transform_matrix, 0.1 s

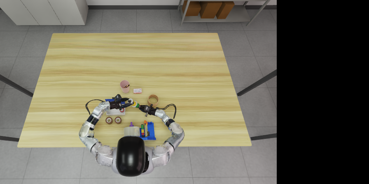R 336 -47 78, 41 83 -39, -91 36 -19, 20. L 340 36 196, 31 -91 -27, 85 39 -35, 45. Camera 14 -26 1101, 40 0 -92, 0 -100 0
right matrix: 0.016 -0.914 0.406 0.336 -0.435 0.359 0.826 -0.047 -0.900 -0.190 -0.391 0.078; gripper: 0.020
left matrix: -0.427 0.849 0.311 0.340 0.115 0.393 -0.912 0.036 -0.897 -0.354 -0.265 0.196; gripper: 0.045

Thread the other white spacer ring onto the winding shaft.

right matrix: 0.017 -0.914 0.406 0.336 -0.434 0.359 0.826 -0.047 -0.901 -0.190 -0.391 0.078; gripper: 0.000
left matrix: -0.423 0.852 0.310 0.339 0.131 0.396 -0.909 0.031 -0.897 -0.344 -0.279 0.185; gripper: 0.038
